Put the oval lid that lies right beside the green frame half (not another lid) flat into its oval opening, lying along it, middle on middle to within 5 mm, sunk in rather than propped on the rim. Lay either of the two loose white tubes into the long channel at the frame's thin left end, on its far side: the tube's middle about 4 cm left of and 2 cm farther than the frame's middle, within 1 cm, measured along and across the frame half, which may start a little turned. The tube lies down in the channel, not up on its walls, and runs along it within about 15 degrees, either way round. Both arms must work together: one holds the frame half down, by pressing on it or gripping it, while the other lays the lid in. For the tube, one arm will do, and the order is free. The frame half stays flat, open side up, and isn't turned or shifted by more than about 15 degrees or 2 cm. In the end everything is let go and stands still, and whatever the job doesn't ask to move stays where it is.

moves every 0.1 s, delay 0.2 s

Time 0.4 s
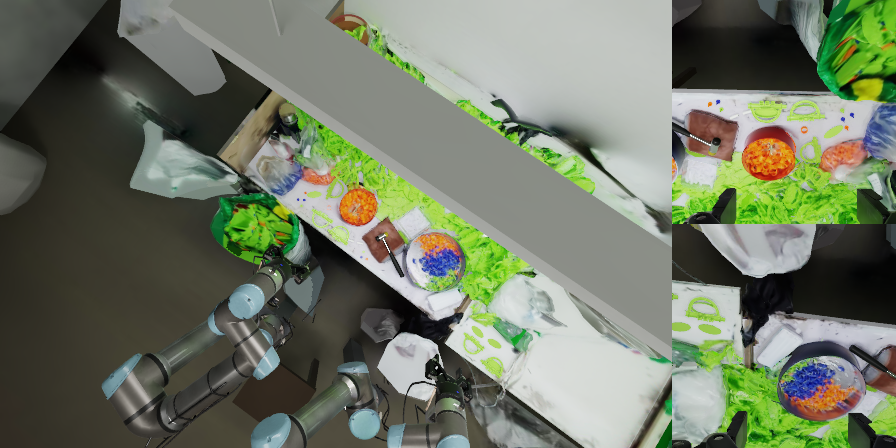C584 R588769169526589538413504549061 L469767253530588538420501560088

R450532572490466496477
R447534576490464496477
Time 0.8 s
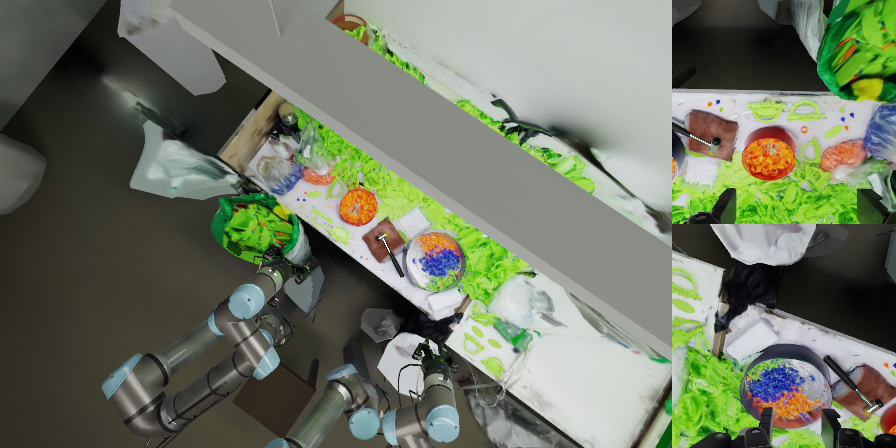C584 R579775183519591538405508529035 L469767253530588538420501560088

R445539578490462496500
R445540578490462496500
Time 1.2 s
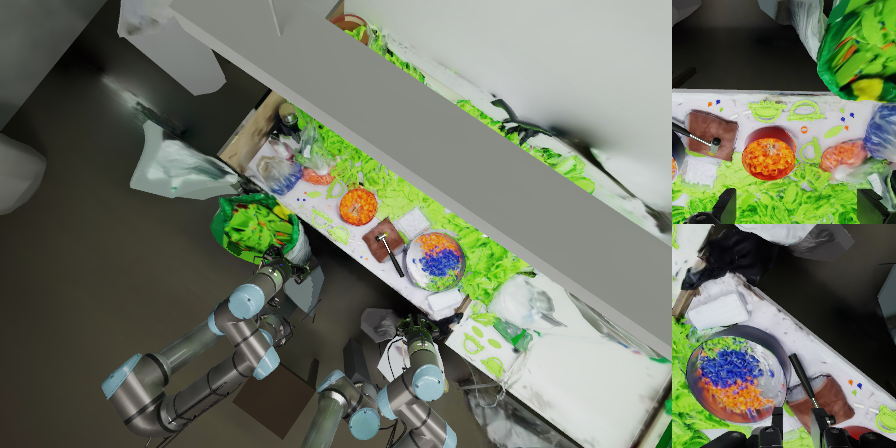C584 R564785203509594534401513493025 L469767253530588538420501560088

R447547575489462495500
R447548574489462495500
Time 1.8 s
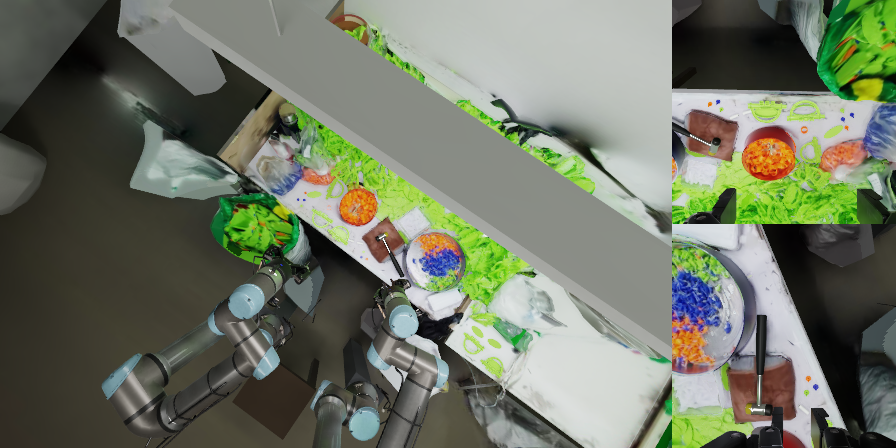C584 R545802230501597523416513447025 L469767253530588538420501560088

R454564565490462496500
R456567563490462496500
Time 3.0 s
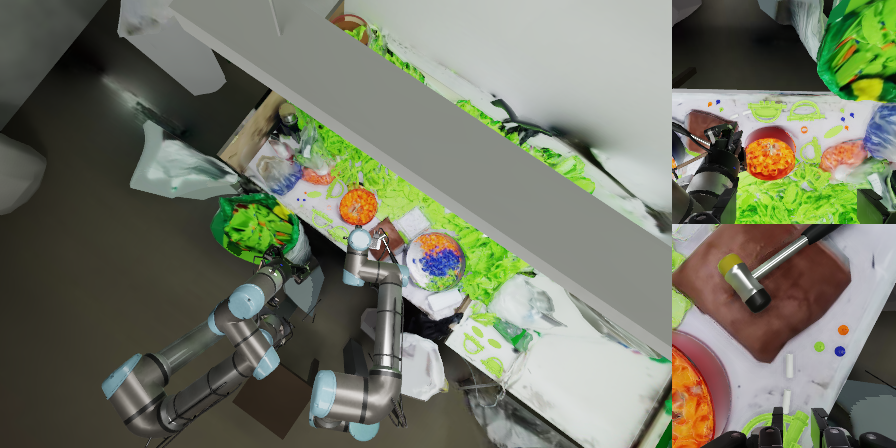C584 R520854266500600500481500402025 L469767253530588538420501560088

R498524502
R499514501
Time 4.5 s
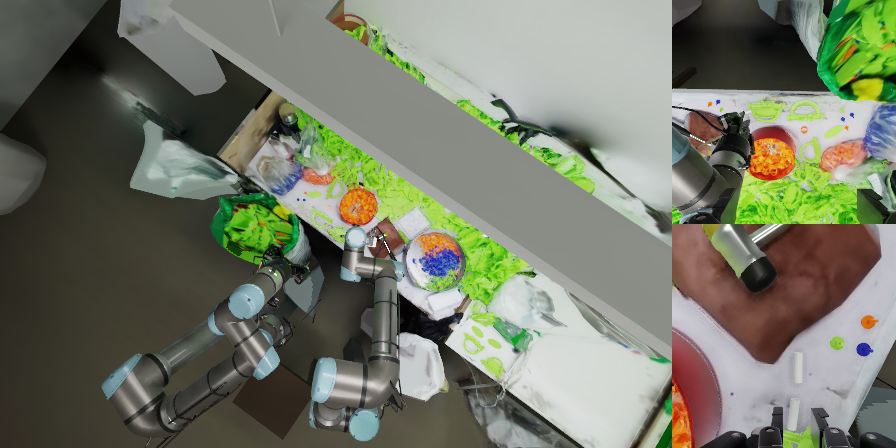C584 R519866267500600499479500402025 L469767253530588538420501560088

R500518500500504500500
R501515500
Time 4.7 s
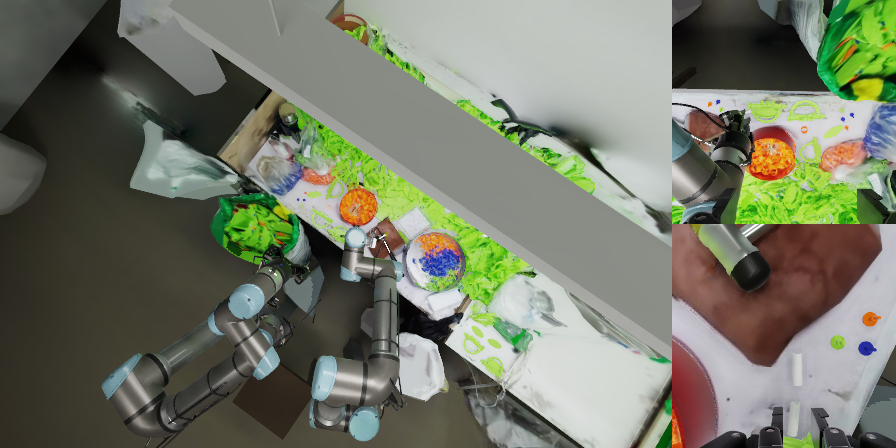C584 R519869267500600499477500403025 L469767253530588538420501560088

R501510500
R501507500
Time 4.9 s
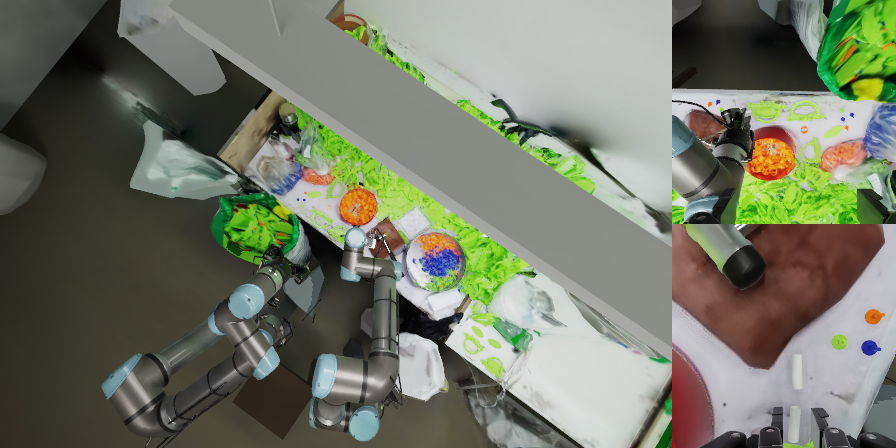C584 R519870267500600499476500403025 L469767253530588538420501560088

R501504500
R500503500
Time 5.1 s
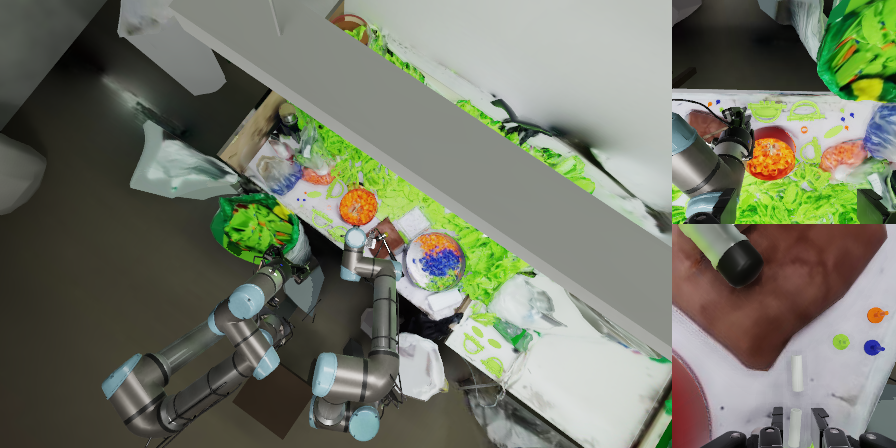C584 R519872267500600499475500403025 L469767253530588538420501560088

hold
hold
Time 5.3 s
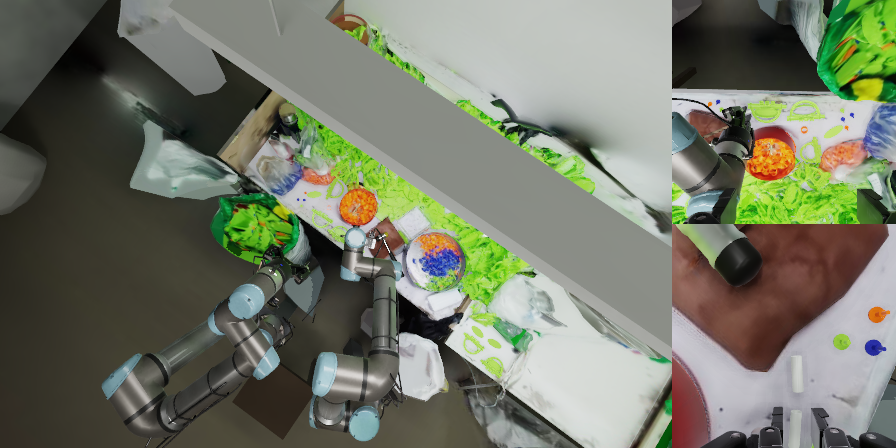C584 R519872267500600499475500403025 L469767253530588538420501560088

hold
hold
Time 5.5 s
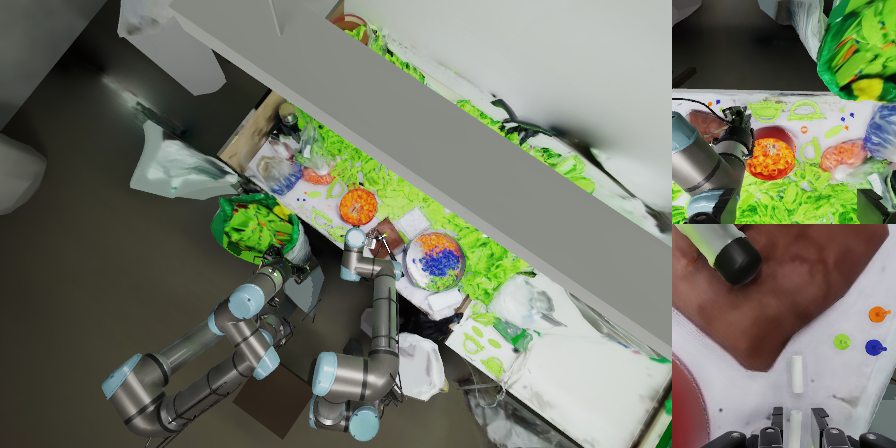C584 R519873267500600499475500403025 L469767253530588538420501560088

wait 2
R500499500500499500476
R500499500500499500476
R500499500500499500476
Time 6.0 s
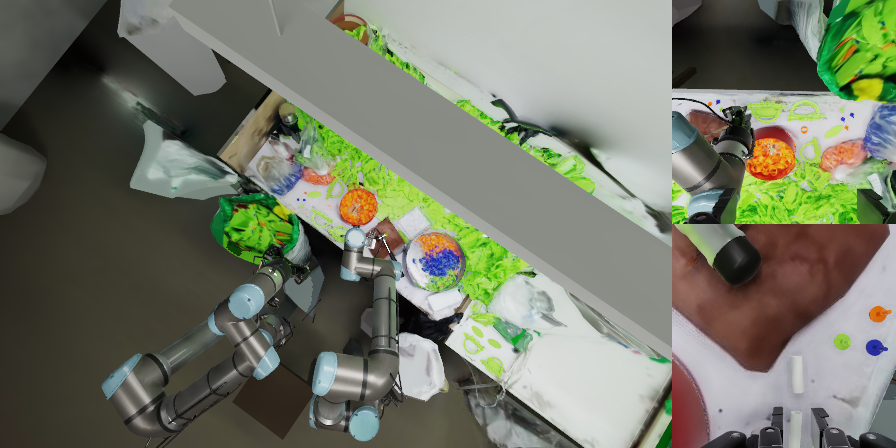C584 R519873267500600500475500403025 L469767253530588538420501560088

hold
R497490501500500500487
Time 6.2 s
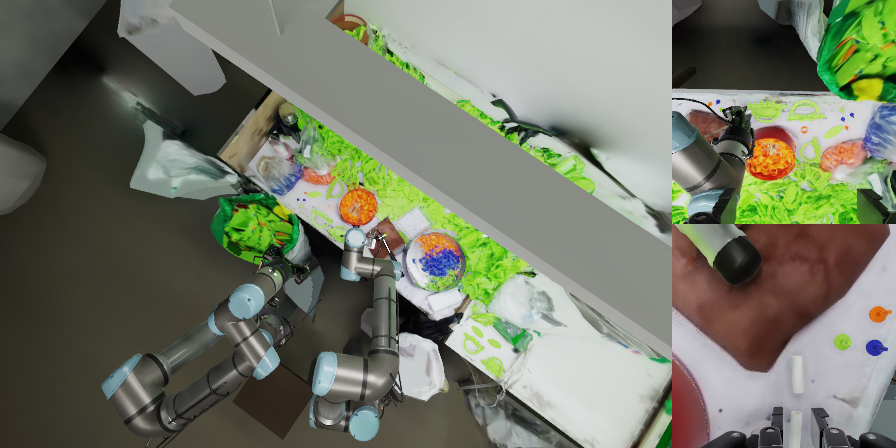C584 R519873267500600500475500403013 L469767253530588538420501560088

R494480503500500500494
R478469513500504500494
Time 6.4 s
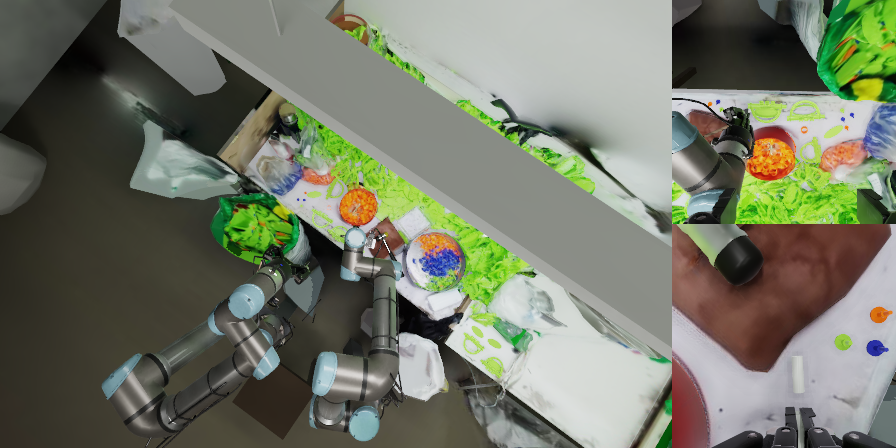C584 R519873267500600500475500403006 L469767253530588538420501560088

R463461523501508500494
R444463537501513500494
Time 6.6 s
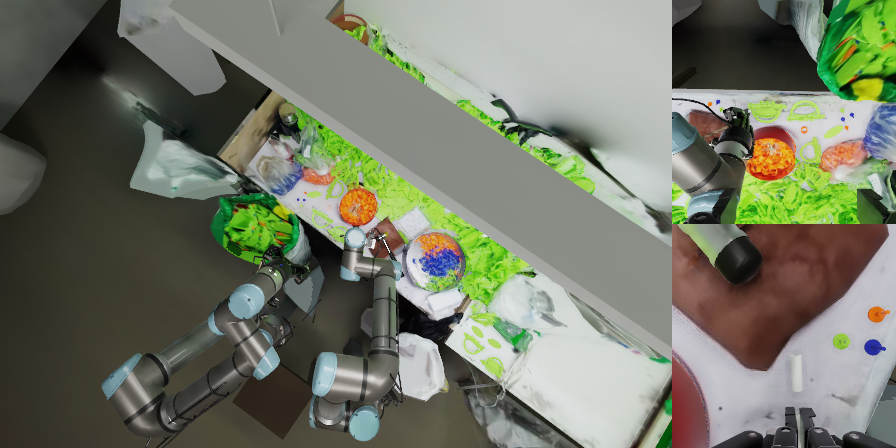C584 R518870267500600499475499403007 L469767253530588538420501560088

R430467548501517500494
R420478558500519500494
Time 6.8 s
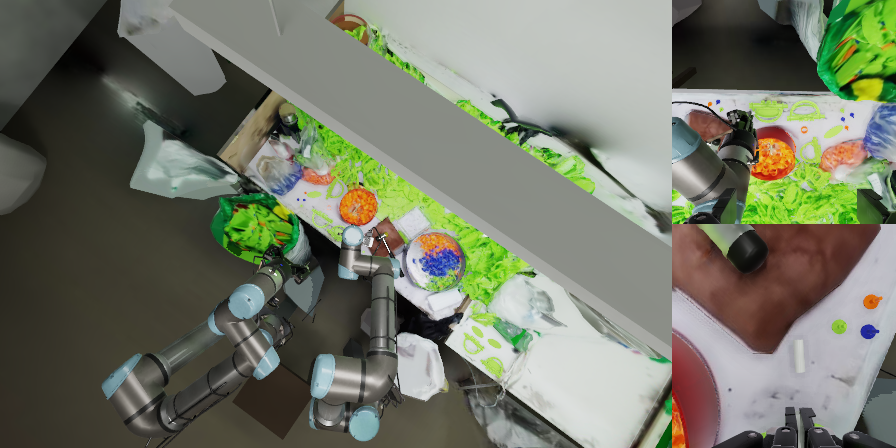C584 R515867269500600499473500404007 L469767253530588538420501560088

R415486565500521500494
R419495566500519500494
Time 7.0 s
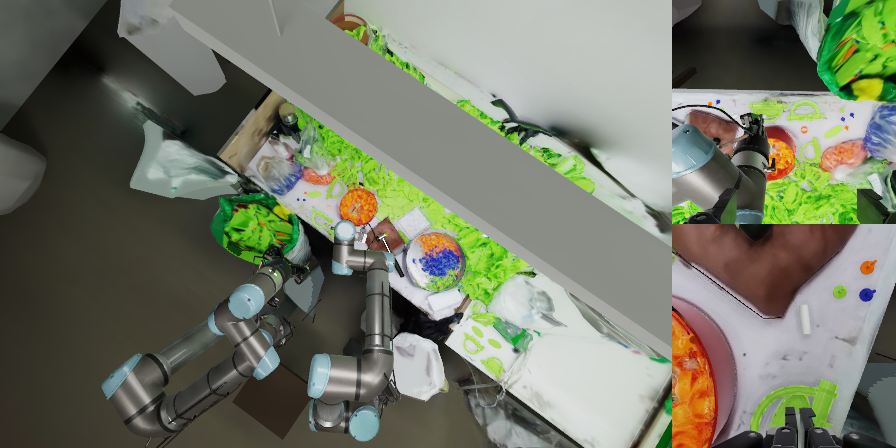C584 R505862276500600500465500406007 L469767253530588538420501560088

R425501564500518500494
R439508555500513500494
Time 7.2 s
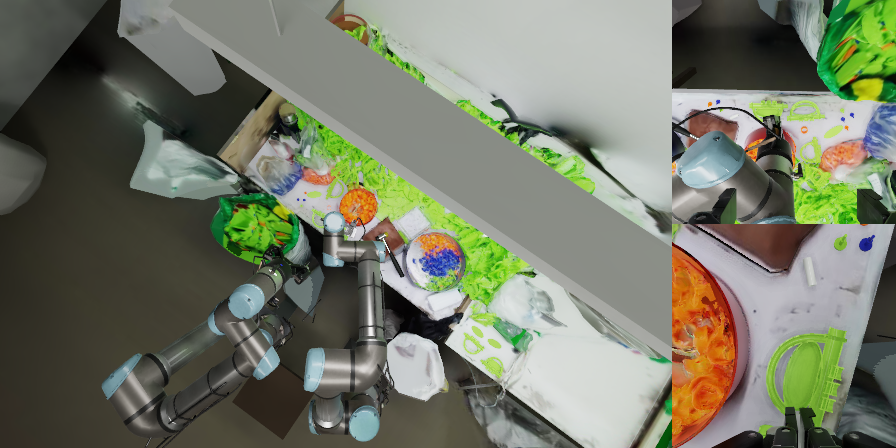C584 R498861282500600500459500409007 L469767253530588538420501560088

R451514546500508500494
R466516532500505500494
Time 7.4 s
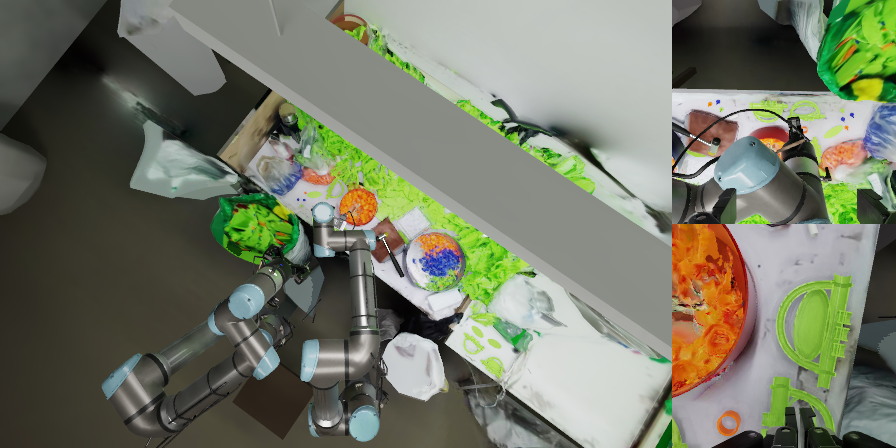C584 R486861292500600500450500413007 L469767253530588538420501560088

R478516521
R487512512
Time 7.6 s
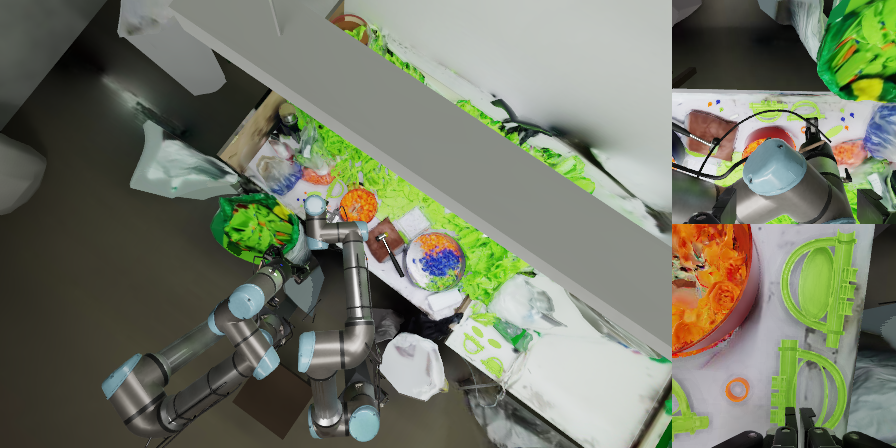C584 R482862296500600500448500414007 L469767253530588538420501560088

R493508507
R496504503
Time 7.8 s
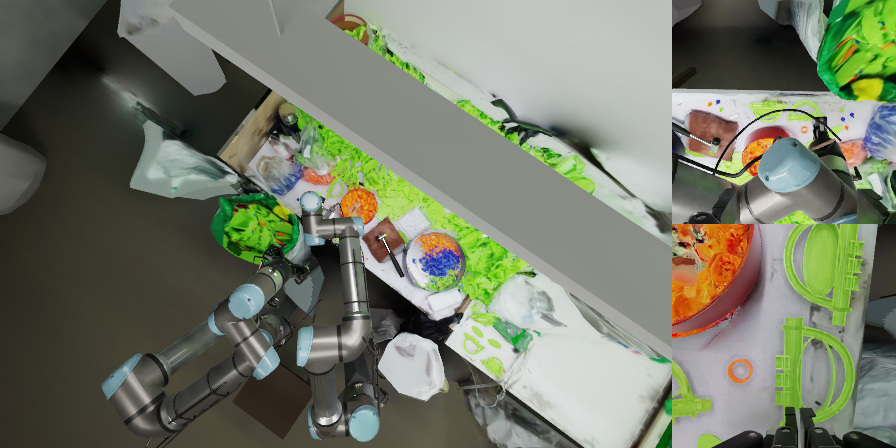C584 R479864299500600500447500415007 L469767253530588538420501560088

R498502502
hold
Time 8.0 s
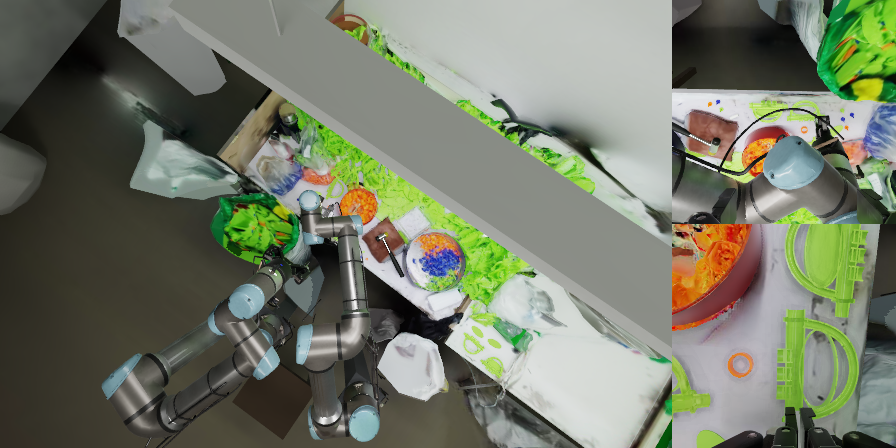C584 R478865300500600500447500415007 L469767253530588538420501560088

hold
hold
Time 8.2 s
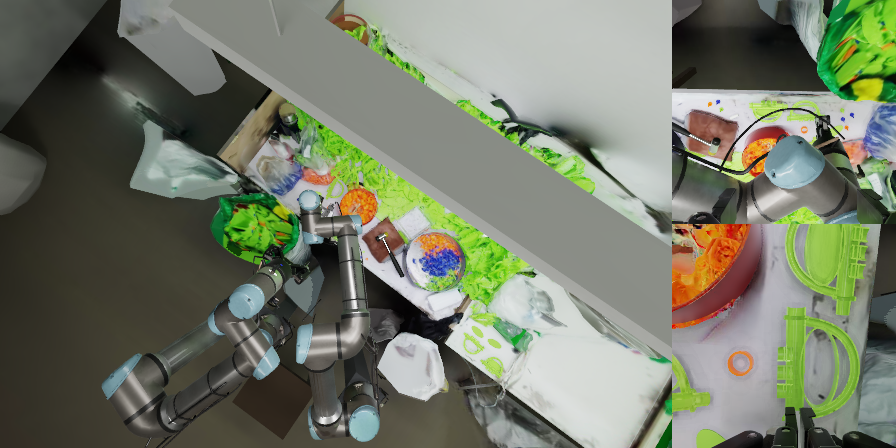C584 R478865300500600500447500415007 L469767253530588538420501560088

hold
hold
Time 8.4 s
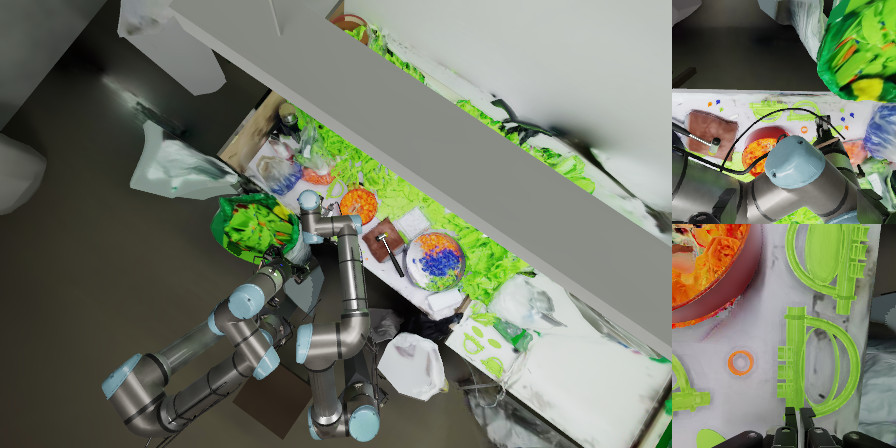C584 R478866301500600500447500415007 L469767253530588538420501560088

hold
R501505500
R502510500500501500494
R502513500
R502514500
R502512500
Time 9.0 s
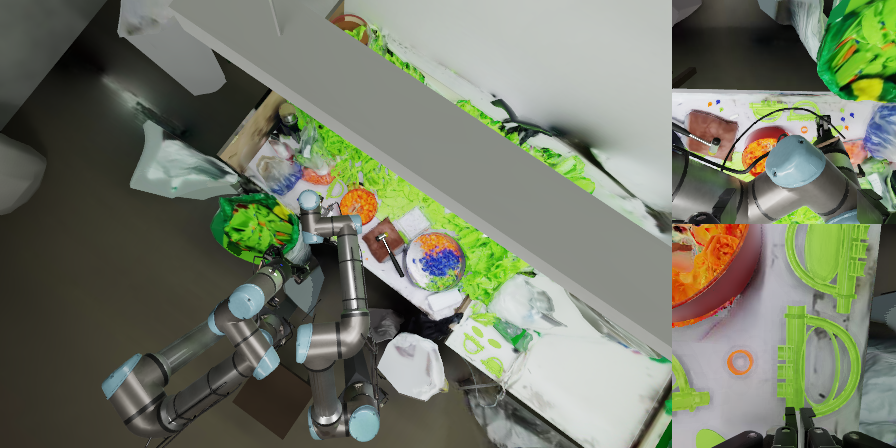C584 R478867301500600500446500416007 L469767253530588538420501560088

R502509500
R502506500
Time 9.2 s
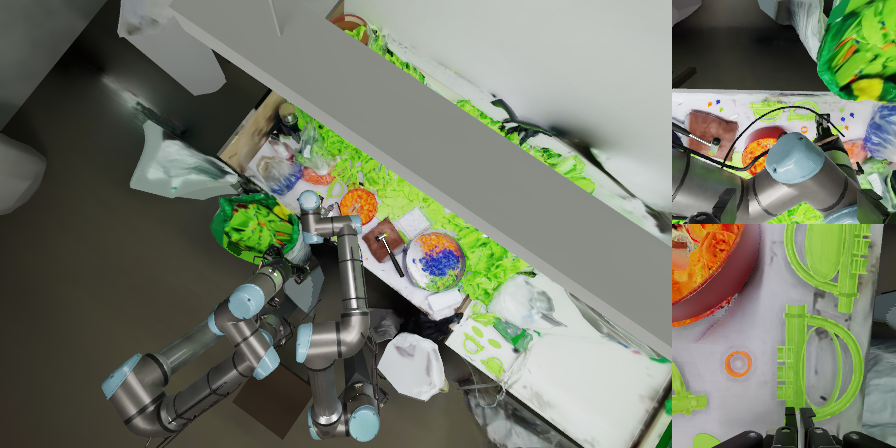C584 R478868301500600500446500416007 L469767253530588538420501560088

R501504500
R501502500
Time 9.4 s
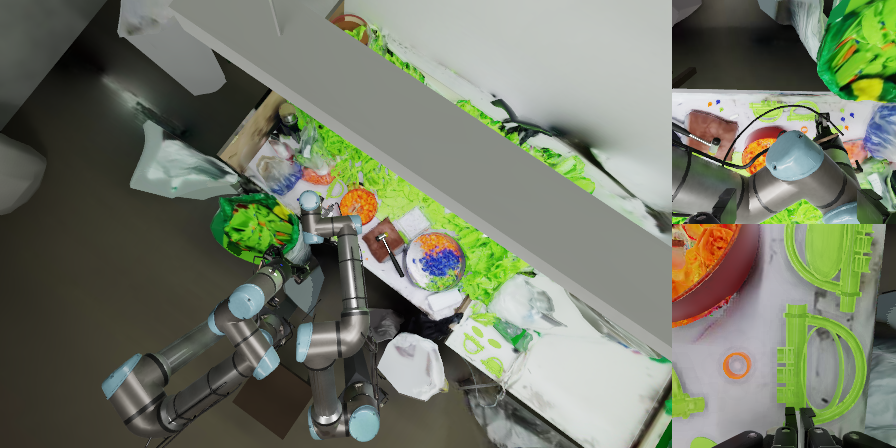C584 R478869301500600500446500416007 L469767253530588538420501560088

hold
hold
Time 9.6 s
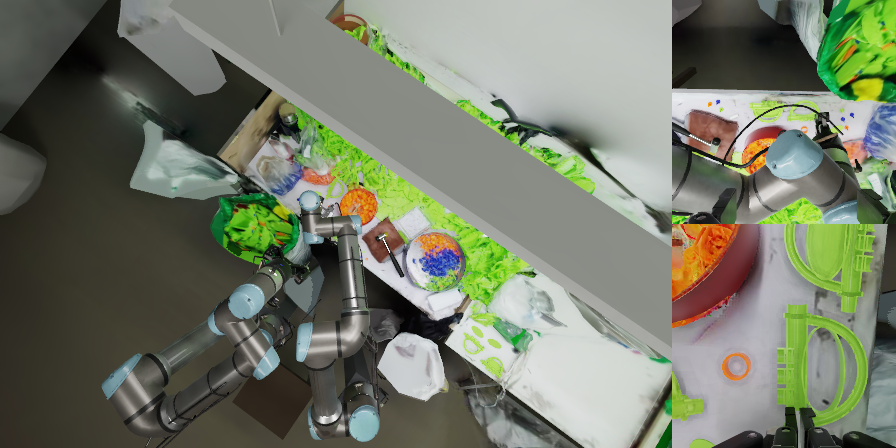C584 R478870301500600500446500416007 L469767253530588538420501560088

hold
R501500500500501500514 L500500500500500500460
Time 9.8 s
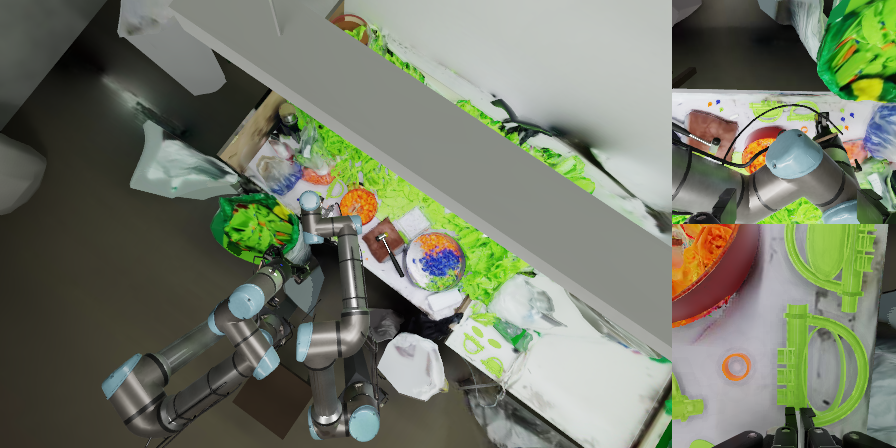C584 R478870301500600500446500416007 L469767253530588538420501560088

R501500500500501500511 L500500500500500500460
R501499500500501500511 L500500500500500500460
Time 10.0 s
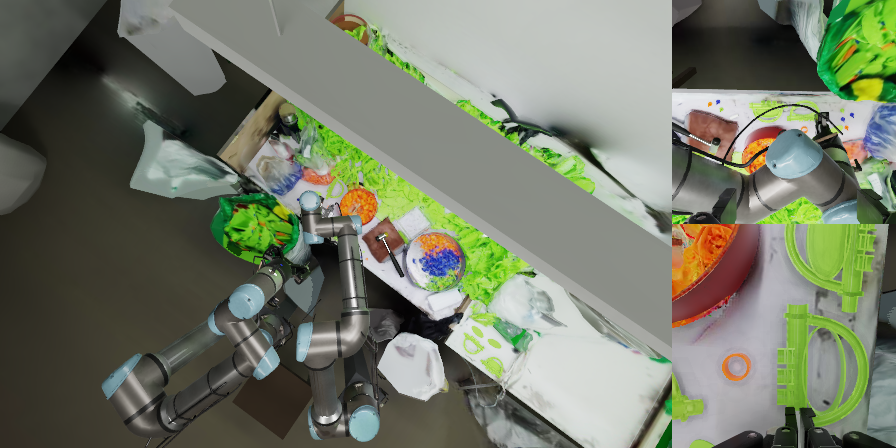C584 R478870301500600500446500416007 L469767253530588538420501560088

R501499500500500500511
R501494498501501501506 L497501510499502501460
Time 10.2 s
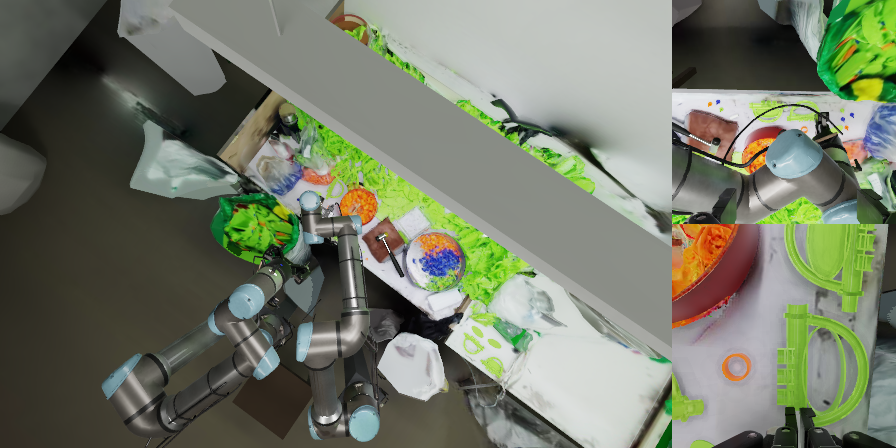C584 R478870301500600500446500416009 L469767253530588538420501560082

R501489497503503502500 L494502519499504502474
R503485495508508506500 L490505538498508504488
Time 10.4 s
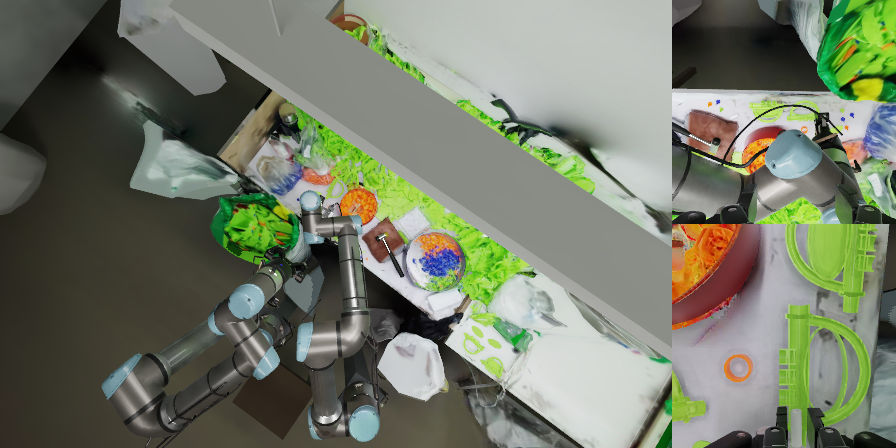C584 R478870301500600500445500416018 L469767253529588538420501560047

R505481494513513510500 L487508554497511506488
R508478492518518514500 L486516570496515508500
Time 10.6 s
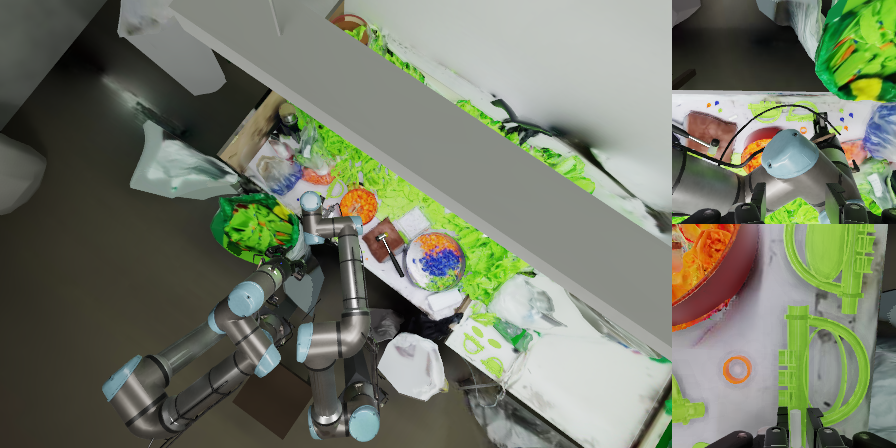C584 R479869300500600501445500417018 L468767255529588537421501561044

R511478489522521516500 L486523582495518509500
R513480486524523518500 L490534588495520510500
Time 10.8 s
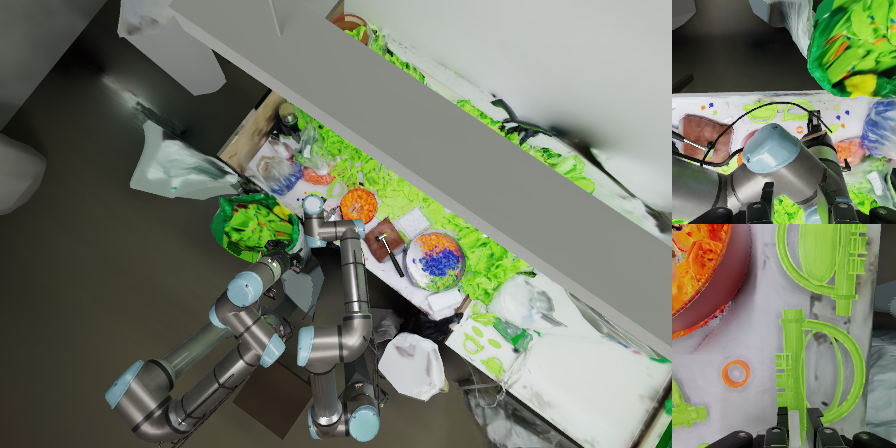C584 R479868300497600505441502420018 L467768260529589535423500564035

R515481484526525519500 L493543591494521511500
R517484483527525519500 L499553587494521511500
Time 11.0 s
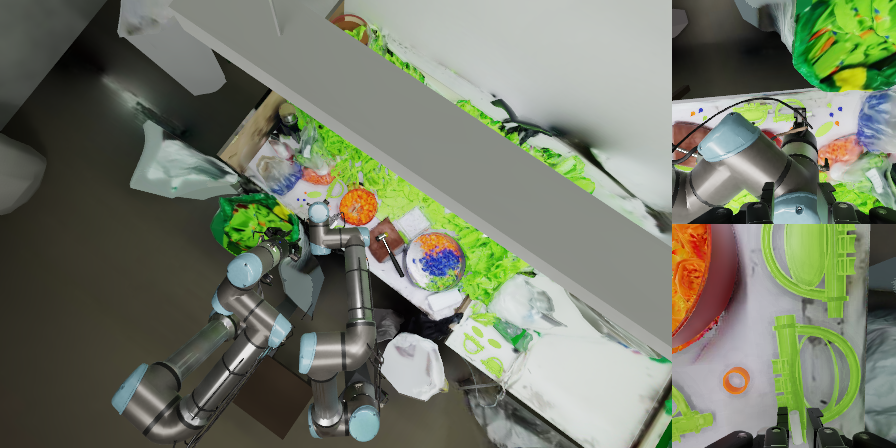C584 R481865298490598517432506427018 L465772272527592530430498571035

R518486483527526520500 L504561584494521511500
R520489483527526520500 L509570576494521511500
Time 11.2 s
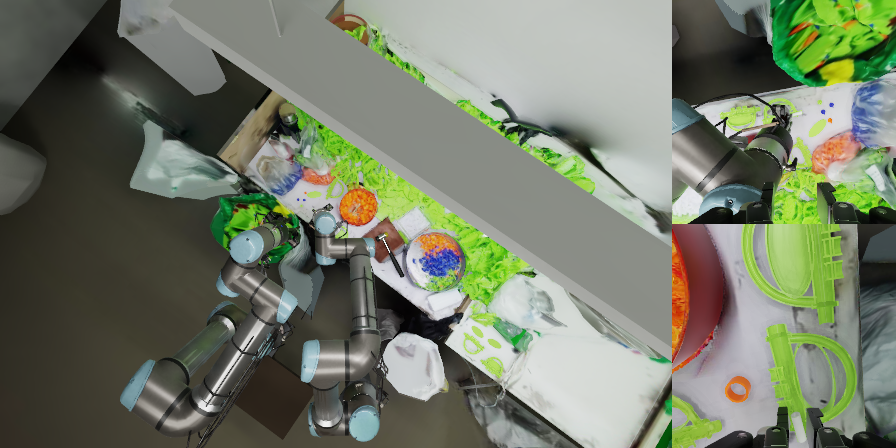C584 R483864297485594529424507436018 L465777283525593525436496577035

R521492483527526520500 L513576571494521511500
R520496485526524519500 L516582562494521511500
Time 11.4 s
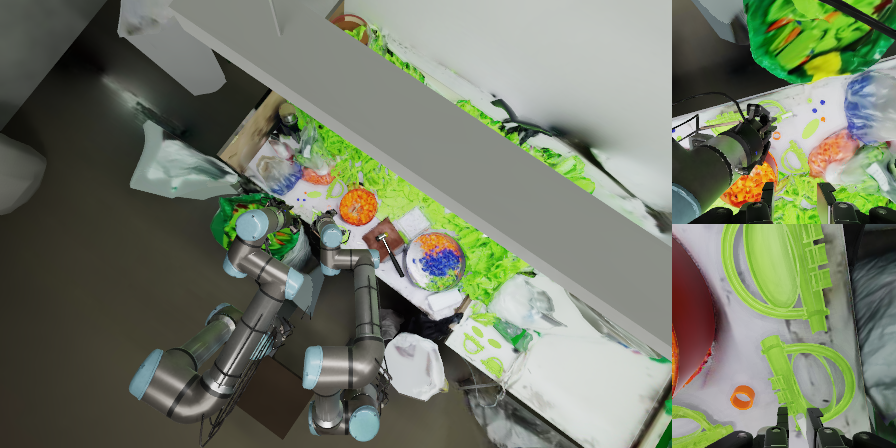C584 R485863295481589541417508445018 L465784293523595521443495582035

R519499487524523517500 L518587556494521511500
R516503490520518514500 L519591549494521511500
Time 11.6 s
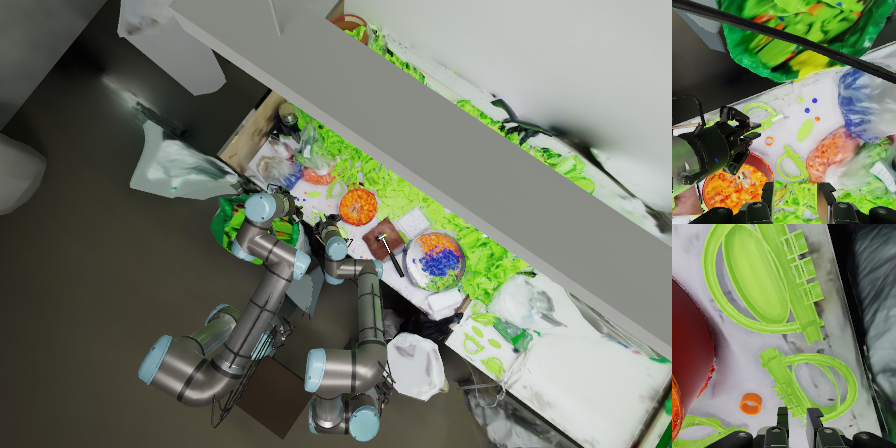C584 R488862293479582553411506456018 L467794301520597516451495587035

R513508493516515512500 L520594543494522511500
R510510496511510508500 L519597537494522511500
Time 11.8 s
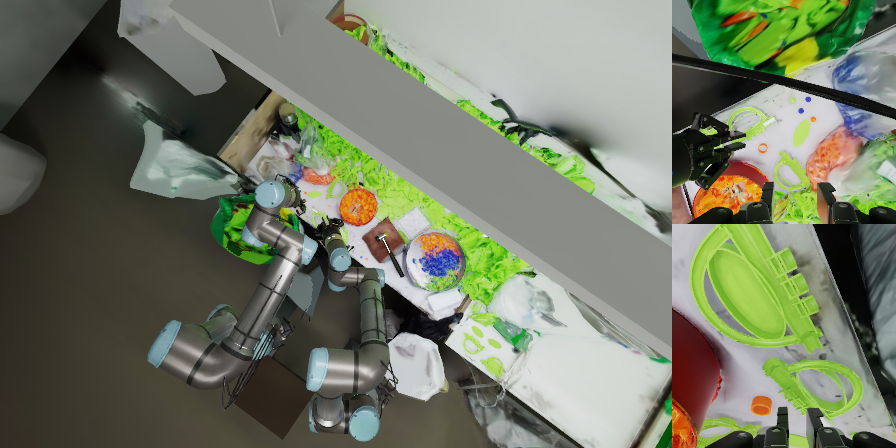C584 R490862292479577561407504463018 L469801306517598513457495590035

R507510499507506505500 L519599531494522512500
R504508500504503503500 L517600526495522512500
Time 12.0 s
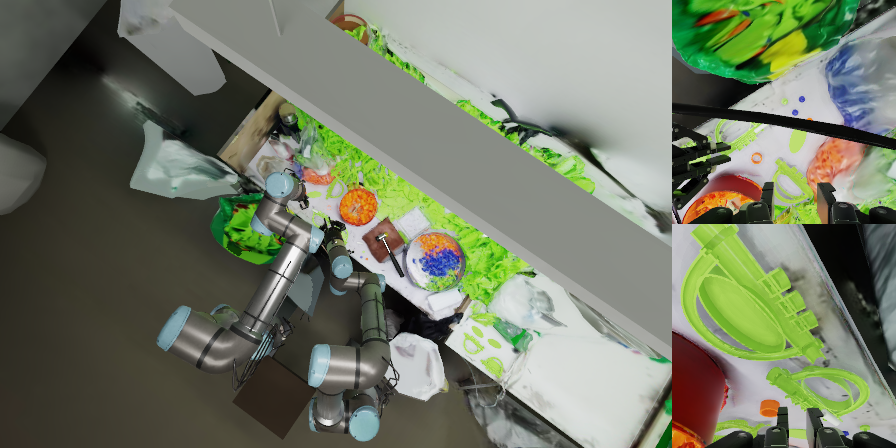C584 R492863291480570569404501470018 L471815313513599508468496595035

R502505501 L516602521495521512500
R501502501 L513597516496518509500
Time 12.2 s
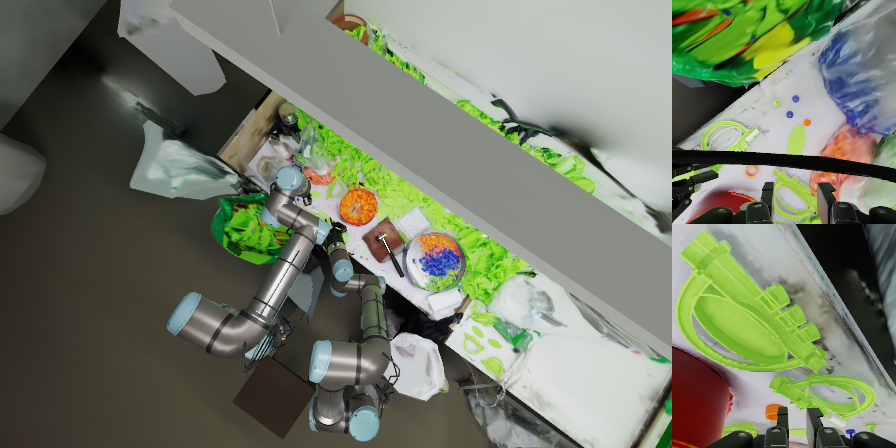C584 R493865291480568571404500473018 L474827317509600505477497597035

L510591511496514507500
L507578507497509505500
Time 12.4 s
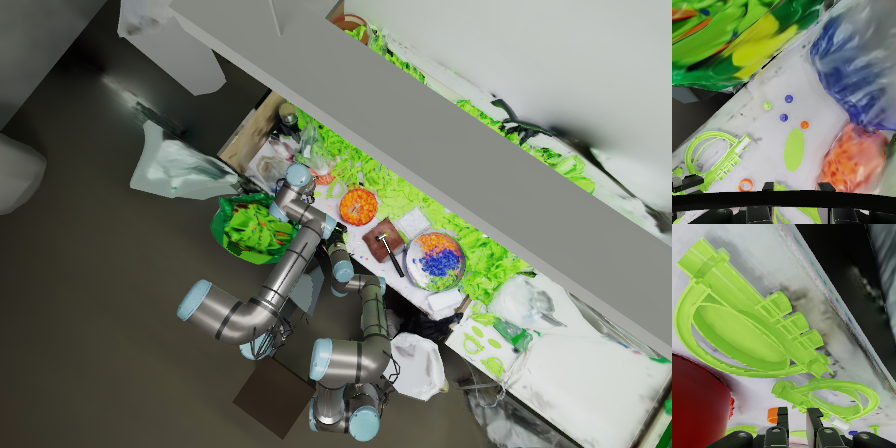C584 R493865291480567571404500473018 L475839319504600502485498599035

L504567504498505503500
L503550502499503502500
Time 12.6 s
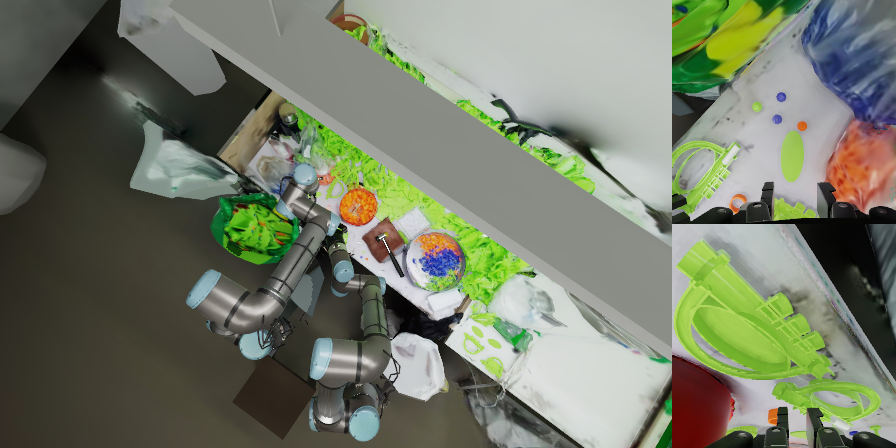C584 R493866291480567572404500473018 L477850320502600501491499600035

L502536501
L501523500
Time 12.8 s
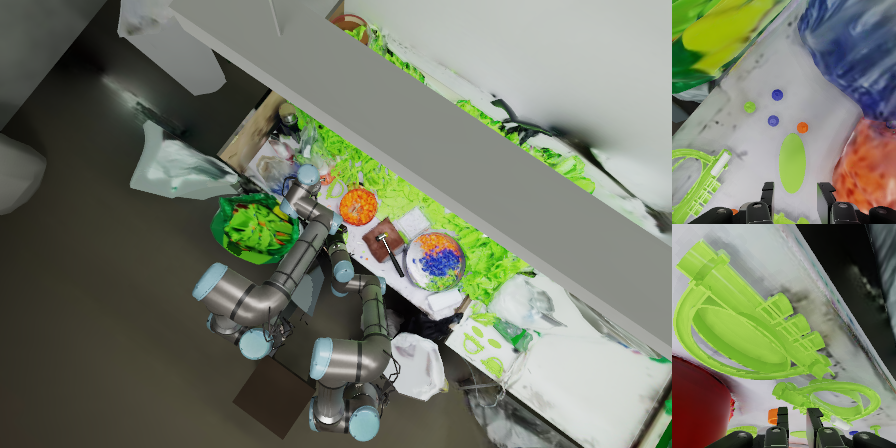C584 R493866291480567572404500473018 L477858321500600500493500600035

L500514500
L500508500
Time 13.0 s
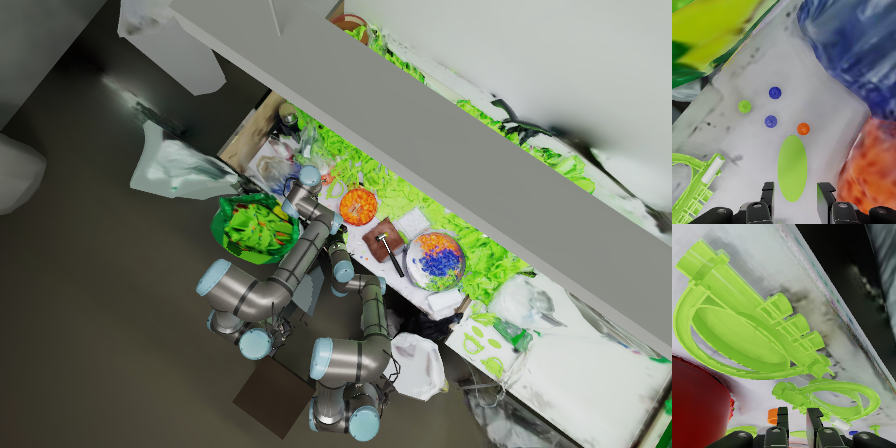C584 R493865291480567572404500473018 L477861321500600500493500600035

L500504500
L500503500
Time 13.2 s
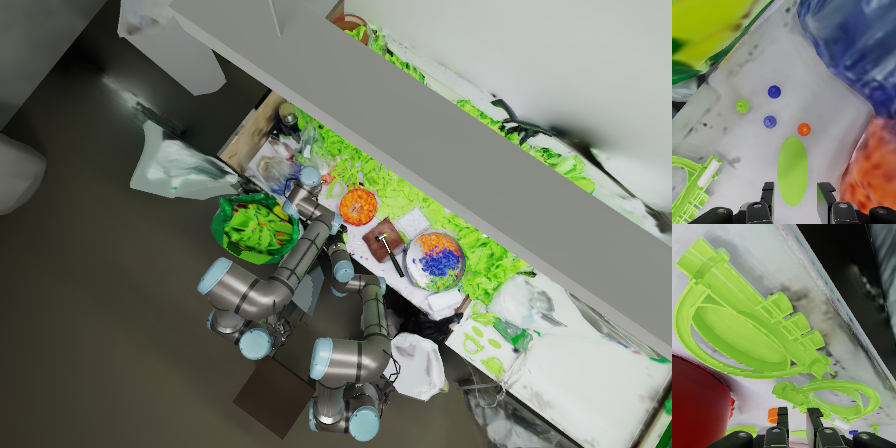C584 R493865291480567572404500473018 L477863321500600500493500600035

hold
hold
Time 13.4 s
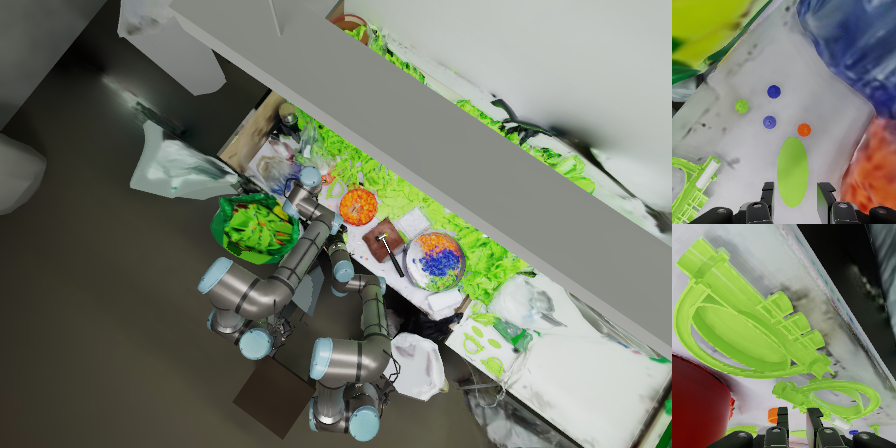C584 R493865291480567572404500473018 L477863321500600500493500600035

hold
hold
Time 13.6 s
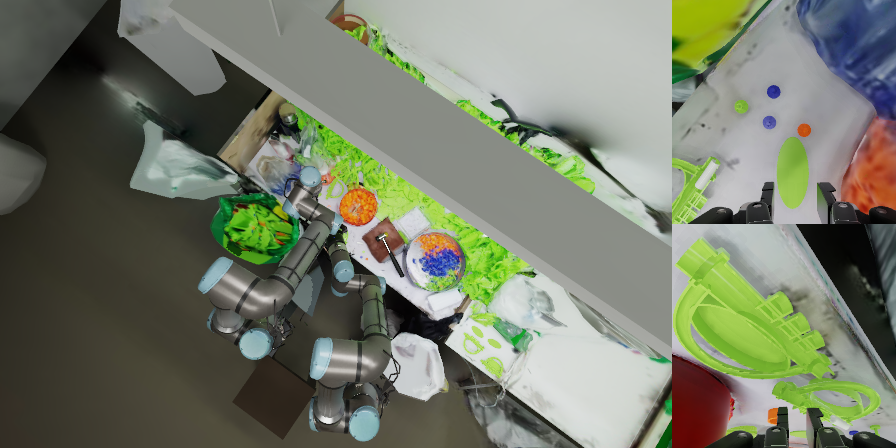C584 R493865291480567572404500473018 L477863321500600500493500600035

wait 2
R500502500500500500483 L496503500
R501504501500500500483 L492506499
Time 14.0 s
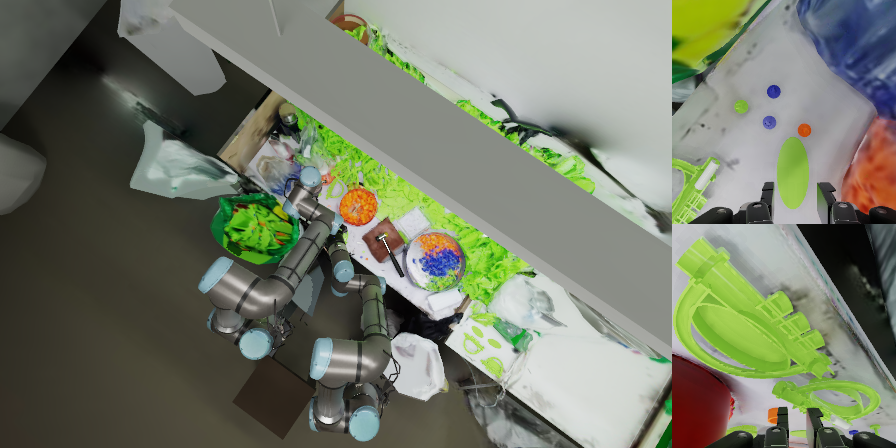C584 R493865291480567572404500473018 L477864321500600500494500600035

R501507501500500500483 L491514499
R501509501 L490520500
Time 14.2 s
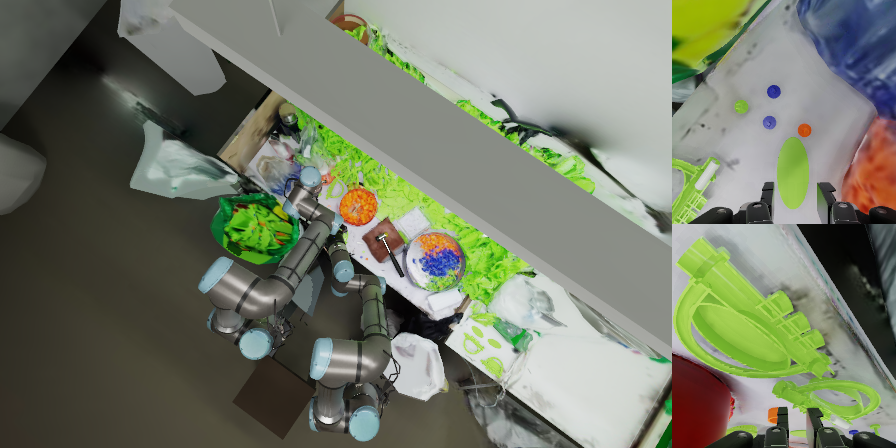C584 R493865291480567572404500473018 L477864321500600500494500600035

R501510500500500500494 L493522500
R501510500 L495522500
